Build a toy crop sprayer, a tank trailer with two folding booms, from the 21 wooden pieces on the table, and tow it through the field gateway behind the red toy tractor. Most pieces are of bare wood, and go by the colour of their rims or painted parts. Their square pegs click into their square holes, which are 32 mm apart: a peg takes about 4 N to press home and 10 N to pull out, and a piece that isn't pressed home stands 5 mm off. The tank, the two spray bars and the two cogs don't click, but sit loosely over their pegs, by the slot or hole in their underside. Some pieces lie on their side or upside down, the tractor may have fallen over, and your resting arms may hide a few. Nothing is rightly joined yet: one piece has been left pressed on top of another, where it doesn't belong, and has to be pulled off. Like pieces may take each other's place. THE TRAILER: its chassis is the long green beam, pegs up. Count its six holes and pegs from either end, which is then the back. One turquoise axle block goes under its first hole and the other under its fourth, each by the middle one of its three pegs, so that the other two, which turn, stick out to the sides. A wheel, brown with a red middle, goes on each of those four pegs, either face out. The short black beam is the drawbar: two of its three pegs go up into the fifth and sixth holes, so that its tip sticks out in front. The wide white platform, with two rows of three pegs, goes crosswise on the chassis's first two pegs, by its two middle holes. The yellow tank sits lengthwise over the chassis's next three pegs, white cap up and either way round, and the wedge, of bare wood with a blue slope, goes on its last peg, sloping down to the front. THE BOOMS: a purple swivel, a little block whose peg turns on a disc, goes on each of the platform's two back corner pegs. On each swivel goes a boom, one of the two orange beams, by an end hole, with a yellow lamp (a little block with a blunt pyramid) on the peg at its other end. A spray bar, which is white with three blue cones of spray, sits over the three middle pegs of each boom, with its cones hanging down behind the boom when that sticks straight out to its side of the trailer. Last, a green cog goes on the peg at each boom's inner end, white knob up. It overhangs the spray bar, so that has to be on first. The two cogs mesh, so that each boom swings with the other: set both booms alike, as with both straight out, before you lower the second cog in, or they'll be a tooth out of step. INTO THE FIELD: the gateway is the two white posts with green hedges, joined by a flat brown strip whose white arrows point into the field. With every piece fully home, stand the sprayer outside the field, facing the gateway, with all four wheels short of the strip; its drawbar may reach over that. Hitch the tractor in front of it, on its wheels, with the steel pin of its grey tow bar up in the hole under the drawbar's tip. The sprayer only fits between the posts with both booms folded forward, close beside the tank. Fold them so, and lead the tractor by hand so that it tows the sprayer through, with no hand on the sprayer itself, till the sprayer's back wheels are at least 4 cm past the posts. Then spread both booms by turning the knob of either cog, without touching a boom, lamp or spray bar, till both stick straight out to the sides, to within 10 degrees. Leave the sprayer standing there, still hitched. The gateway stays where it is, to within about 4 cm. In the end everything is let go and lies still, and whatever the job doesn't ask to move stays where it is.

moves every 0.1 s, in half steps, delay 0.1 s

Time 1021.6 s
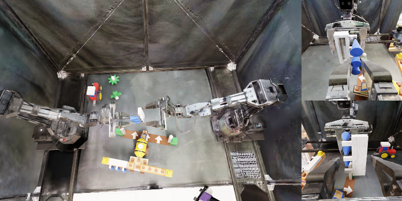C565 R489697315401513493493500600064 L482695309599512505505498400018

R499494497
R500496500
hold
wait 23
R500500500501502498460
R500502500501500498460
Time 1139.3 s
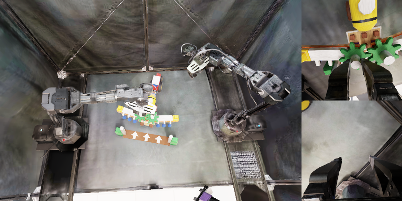C565 R566716384499600500577501563056 L488722326499600501596501472019

L502498507501472498490
L501498509501482498490
L502498507501490498490
L502500507
L501498509
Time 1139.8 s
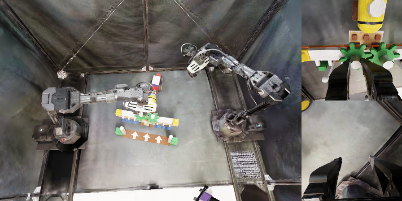C565 R566716384499600500577501563056 L489722326499600501599501485019

L502498507
L502498507
L500500506
hold
hold
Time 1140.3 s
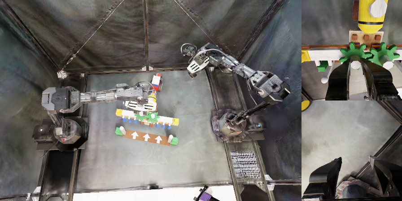C565 R566716384499600500578501563056 L489722327500600501599500487019

hold
hold
L498500499499502502524
L498498499500502500524
L498498499500502500519
hold
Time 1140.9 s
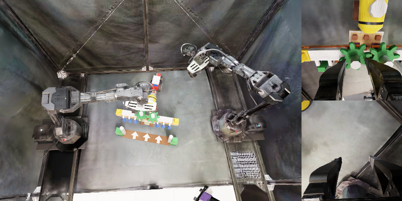C565 R566716384499600500578501563056 L489722327500600501599500488040

hold
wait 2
L500488500
L503480499
L504460501
L506446502
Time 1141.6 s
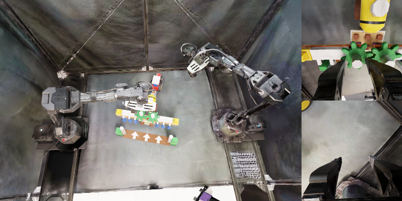C565 R566716384499600500578501563056 L488721327498600501599502487041

L506434502
L506424500
L506436500
L506448502
L506466500
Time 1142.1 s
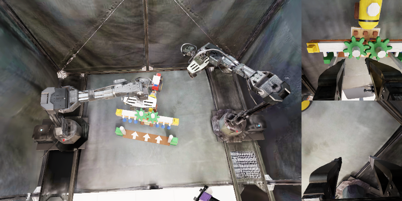C565 R566716384499600500578501563056 L488711327498600501599502487041

L506478500
L506482500
L504486499
L504484499
L504488499
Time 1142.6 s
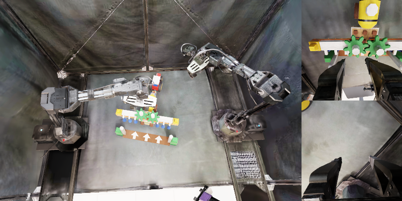C565 R566716384499600500578501563056 L488709327498600501599502487041

L504490499
L504492499
L503496499
hold
hold
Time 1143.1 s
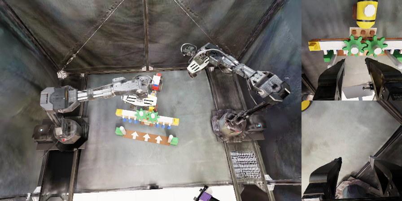C565 R566716384499600500578501563056 L489707327500600501599500487041

hold
hold
hold
hold
hold
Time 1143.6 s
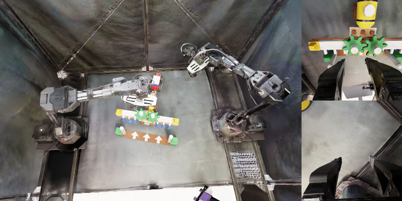C565 R566716384499600500578501563056 L489707327500600501599500487041

hold
hold
hold
hold
hold
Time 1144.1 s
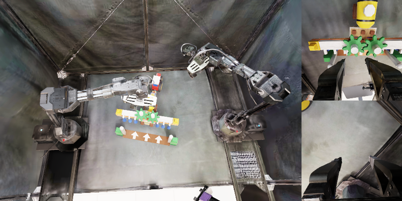C565 R566716384499600500578501563056 L489707327500600501599500487041

hold
hold
hold
hold
hold
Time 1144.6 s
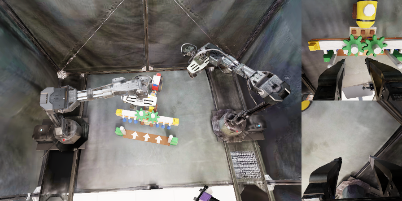C565 R566716384499600500578501563056 L489707327500600501599500487041

done
